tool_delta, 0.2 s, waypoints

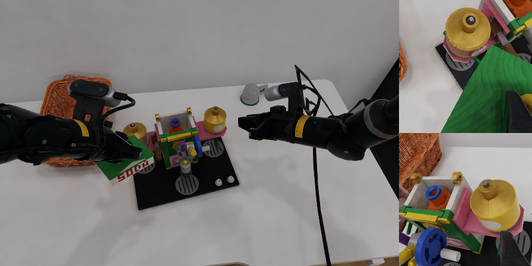R 109 500 412, -67 49 56, 74 35 58, 20. L -153 458 315, 23 83 51, 95 -7 -32, 17. Camera 695, 0 80 60, 100 0 0

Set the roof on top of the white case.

R463486494510498522499 L554550508485490475483
